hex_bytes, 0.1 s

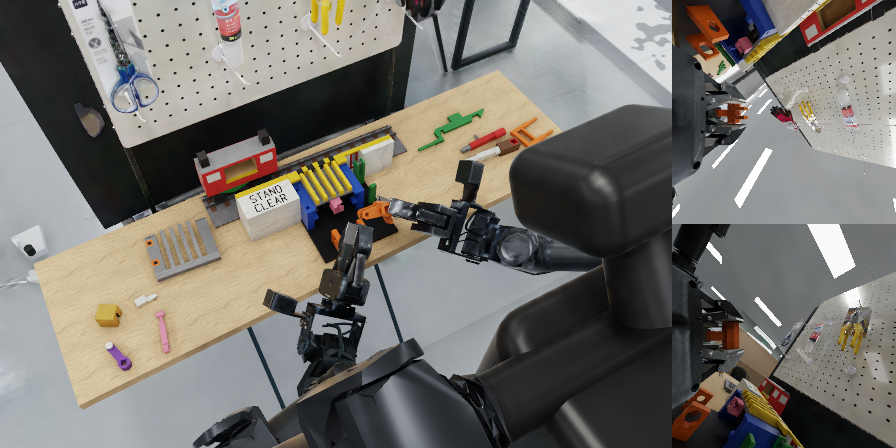R 93 838 609, -88 -48 -2, -40 70 59, 43. L 40 847 560, 26 -52 81, 40 -71 -58, 35. Camera 1080, 0 83 56, 100 0 0

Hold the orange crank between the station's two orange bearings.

800800800800800800FFC8037F8862800800800A9D
